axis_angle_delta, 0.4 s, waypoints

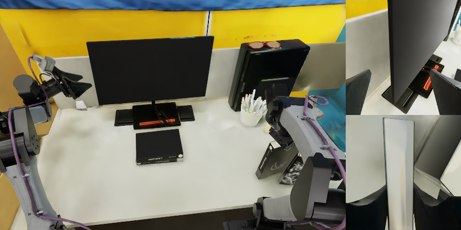R 215 -442 176, 14 -67 -73, -97 -23 2, 30. L 538 275 276, 56 -81 16, -83 -55 9, 86. Camera -222 6 772, 72 -8 -69, -12 -99 0

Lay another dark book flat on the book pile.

right position: 4.7 7.4 5.4; rotation: 0.28 -0.71 0.65 27.7; gripper: 0.0
left position: 0.0 0.0 0.0; rotation: 0.12 -0.99 0.07 0.1; gripper: 8.7
